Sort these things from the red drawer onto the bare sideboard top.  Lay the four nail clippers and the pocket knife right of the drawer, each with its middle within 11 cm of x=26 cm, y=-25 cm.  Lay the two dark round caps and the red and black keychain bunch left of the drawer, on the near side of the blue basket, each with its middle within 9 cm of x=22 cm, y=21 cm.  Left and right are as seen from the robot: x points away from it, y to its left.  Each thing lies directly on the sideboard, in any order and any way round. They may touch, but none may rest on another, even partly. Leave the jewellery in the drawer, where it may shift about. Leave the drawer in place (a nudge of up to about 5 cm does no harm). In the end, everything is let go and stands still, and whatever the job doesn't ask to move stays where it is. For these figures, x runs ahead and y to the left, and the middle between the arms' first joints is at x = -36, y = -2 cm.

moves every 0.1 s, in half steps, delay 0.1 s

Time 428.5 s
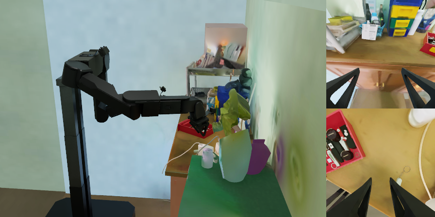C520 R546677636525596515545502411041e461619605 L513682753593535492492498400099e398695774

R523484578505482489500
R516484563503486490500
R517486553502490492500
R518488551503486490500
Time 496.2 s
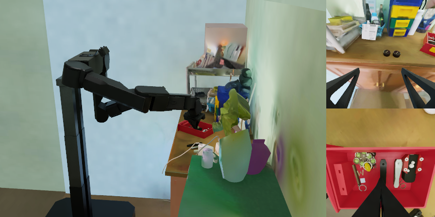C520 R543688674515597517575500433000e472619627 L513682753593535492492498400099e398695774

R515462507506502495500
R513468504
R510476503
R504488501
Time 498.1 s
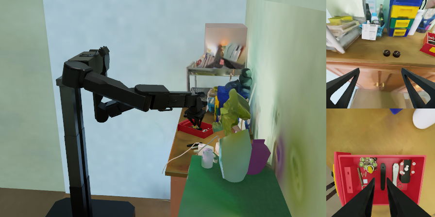C520 R545684677518596522575501434026e472617627 L513682753593535492492498400099e398695774

R494538486
R496540486
R495542488
R496538486495502503500
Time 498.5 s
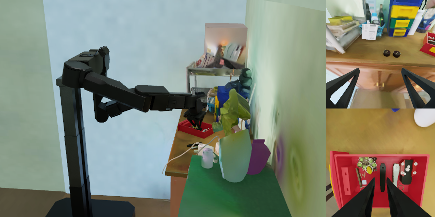C520 R545686676519596522575501434026e472618627 L513682753593535492492498400099e398695774

R495532490
R493526494
R493524494
R493524494
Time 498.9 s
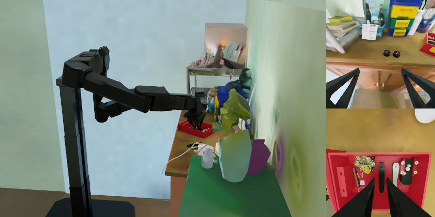C520 R545687675518596521575500434026e472619627 L513682753593535492492498400099e398695774

R495520496
R499512498
hold
hold
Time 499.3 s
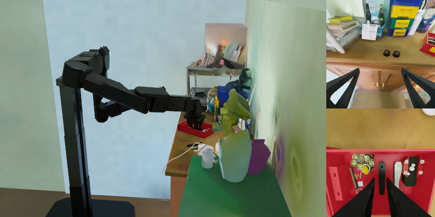C520 R544690675518596520575500433026e472620627 L513682753593535492492498400099e398695774

hold
hold
R500500500500500500480
R502500499500500500480
R502500499500500500491
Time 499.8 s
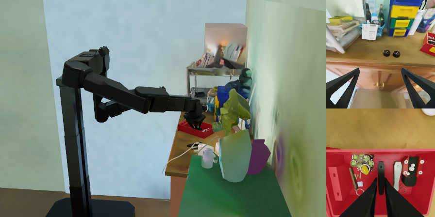C520 R544690674518596520575500433015e472620627 L513682753593535492492498400099e398695774

R502500499500500500494
R501496498500500500494
R501492498500500500494
R501466498
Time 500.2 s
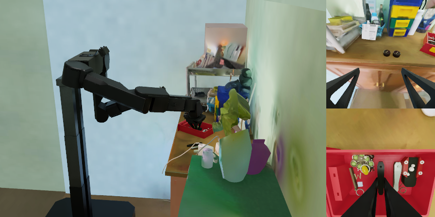C520 R545690675518596520575500434013e472620627 L513682753593535492492498400099e398695774

R501438498
R503414503
R510392503
R511416505504498495490
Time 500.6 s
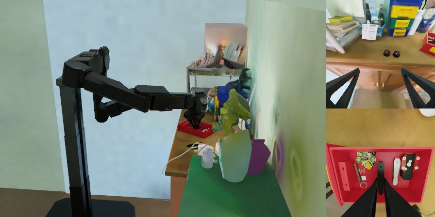C520 R543686674515597518575501434013e472618626 L513682753593535492492498400099e398695774

R507454506504498495490
R501482504
R498484506
R499484504
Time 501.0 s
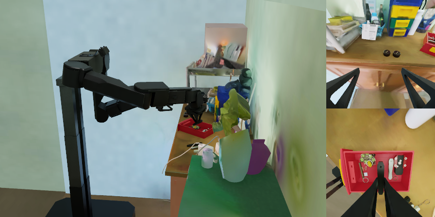C520 R545677674517597518575500433013e472614625 L513682753593535492492498400099e398695774

R499484504
R501486502
R502488499
R502490499
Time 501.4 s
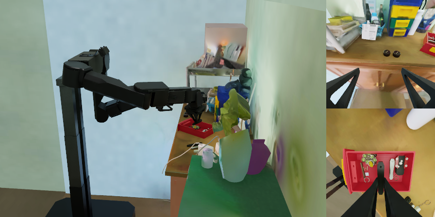C520 R544676674516597519575500434013e472614624 L513682753593535492492498400099e398695774

R502490501
R502494501
hold
hold
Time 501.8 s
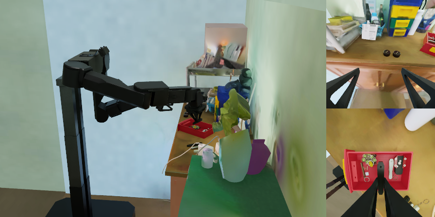C520 R544675674517597519575500434013e471613623 L513682753593535492492498400099e398695774

hold
R492500472500512500490
R484500443500524500490
R479504444499518502490
R476512447499518502490
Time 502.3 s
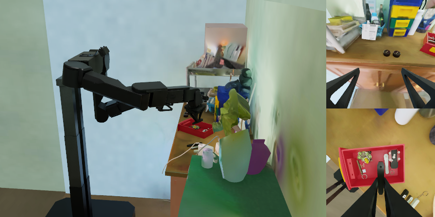C520 R544673667520596517567499426013e469613618 L513682753593535492492498400099e398695774

R472514454501522502490
R469518470501512502490
R471522450501518504490
R472520441501524504490
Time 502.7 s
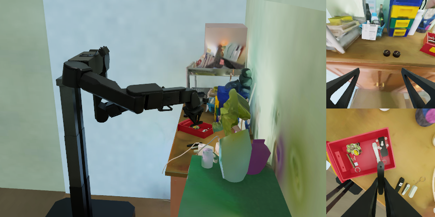C520 R541672658523596515557499418013e465613610 L513682753593535492492498400099e398695774

R473520457501516504490
R472526454501520504490
R471530452501528502490
R472548462501520502490
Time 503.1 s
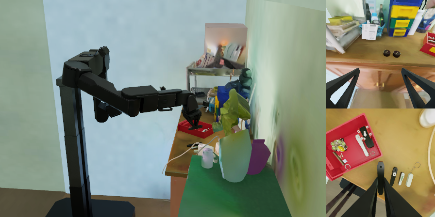C520 R538673646526596510539499408013e459614602 L513682753593535492492498400099e398695774

R478560468499512504490
R484556485498508506490
R489550495499504504490
R492546498499504502490
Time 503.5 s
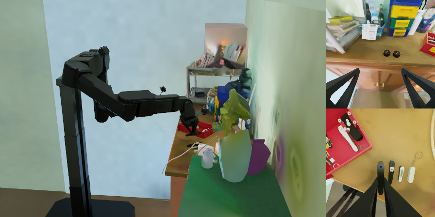C520 R535679641526596509531500405013e456618599 L513682753593535492492498400099e398695774

R490548497499504504490
R492546498
R495542496
R497540495497504503490
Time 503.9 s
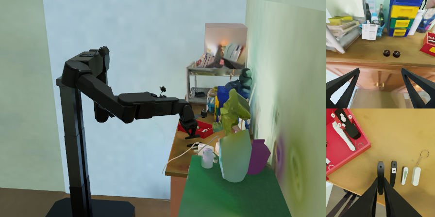C520 R535684641526596510529502404013e456620599 L513682753593535492492498400099e398695774

R495540496497504503490
R494540498497504503490
R494538498497502503490
R495532496
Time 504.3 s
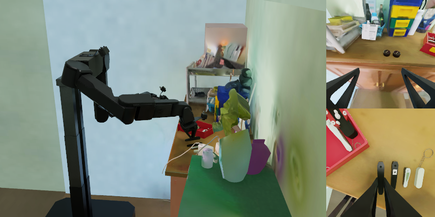C520 R535686641527596509527502404013e456621599 L513682753593535492492498400099e398695774

R495528496
R495526496
R495526496
R495526496
R495526496495502503490
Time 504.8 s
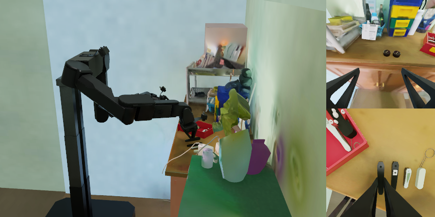C520 R535687641526596509527502404013e456622600 L513682753593535492492498400099e398695774

R496520499
R498508501
hold
hold
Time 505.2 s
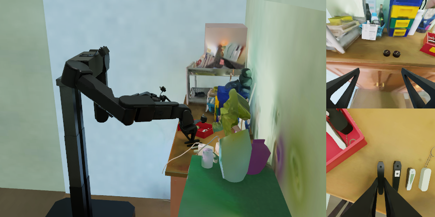C520 R534690641525596507527500404013e456623600 L513682753593535492492498400099e398695774

hold
R501500498500500500514
R500500500500500500512
R501500498499500502509
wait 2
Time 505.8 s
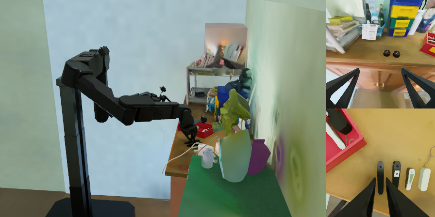C520 R535690640525596507527500404023e456623600 L513682753593535492492498400099e398695774

hold
R501456504500496500500
R501414502500492500500
R518400522500484494500
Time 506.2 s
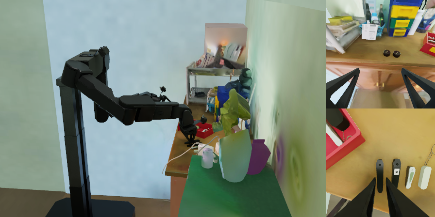C520 R533689640522597506528500404023e457622601 L513682753593535492492498400099e398695774

R533408537501478490500
R533452556500474494500
R540478568499472496500
R536488553499480498500
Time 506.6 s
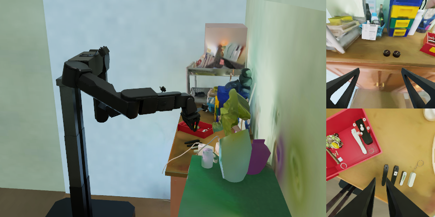C520 R538677648524597510544498410023e460616603 L513682753593535492492498400099e398695774

R540488539497484497500
R546486541495478494500
R544484534495484494500
R540486541497482495500
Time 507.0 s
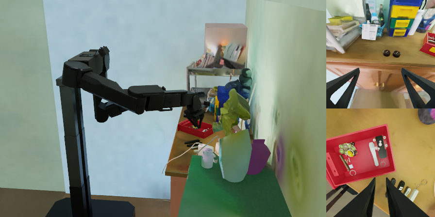C520 R544677659523597513558497419023e467615614 L513682753593535492492498400099e398695774

R536490534495480494500
R536490525495486496500
R526486516497492497500
R522496502497498497500
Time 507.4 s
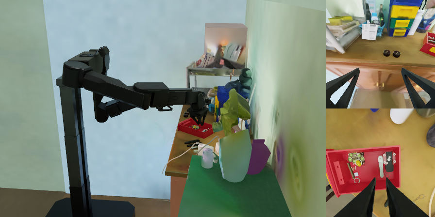C520 R549677668522596514569495428023e471613624 L513682753593535492492498400099e398695774

R516506496499498498500
R512510493499498498500
R508510500
R505510504
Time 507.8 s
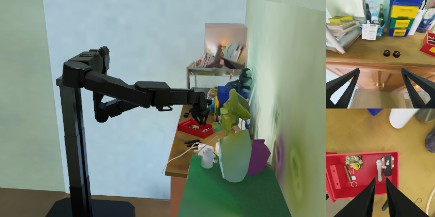C520 R551679668523596514571493430023e473613627 L513682753593535492492498400099e398695774

R505512504498498499500
R501516502498496499500
R501520502
R500516500
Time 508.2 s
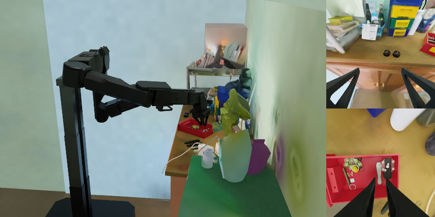C520 R553680670524596514572491431023e474613630 L513682753593535492492498400099e398695774

R499510498
R498504499
R499504498
R498504499
R499504498
R499504498
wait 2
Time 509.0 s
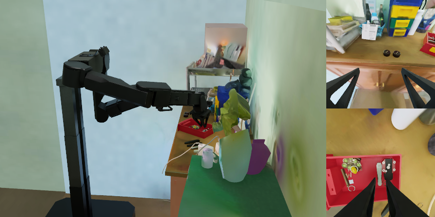C520 R553682670524596514572492431023e474614631 L513682753593535492492498400099e398695774

hold
hold
hold
R500512500500498500477
R500522500500498500477
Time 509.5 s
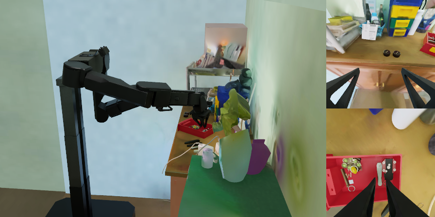C520 R553682670524596514573492432017e474614631 L513682753593535492492498400099e398695774

R499526496499500502490
R498522501
R501514504
R501512504
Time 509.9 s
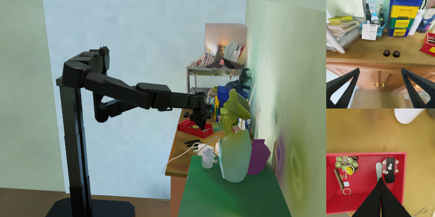C520 R552686669524596514573492432000e474616631 L513682753593535492492498400099e398695774

R501514504
R501516504
R501512504
R499508504
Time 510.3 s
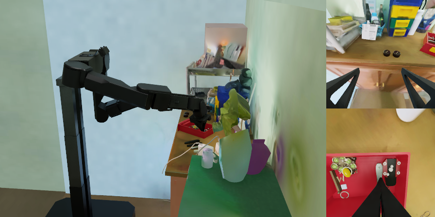C520 R553688669524596514573492432000e474617633 L513682753593535492492498400099e398695774

R499506504
R497506503
R497506503
R497506503
R497506503
R497506503
R497506503
R497506503
R497506503
R497506503
R497506503
R497506503
R492508506
R487508509
R480510513
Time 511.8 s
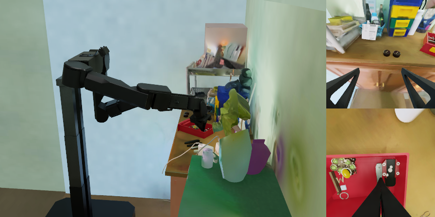C520 R553688669525596514572491431000e474617633 L513682753593535492492498400099e398695774

R475510515
R473510513
R473510513
R478496510503496503500
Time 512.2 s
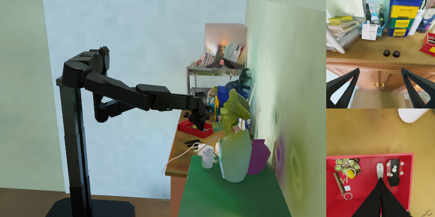C520 R551688671525596513572490431000e473618631 L513682753593535492492498400099e398695774

R483482507503496505500
R495468511507496506500
R506456516510496507500
R515458507508500502500
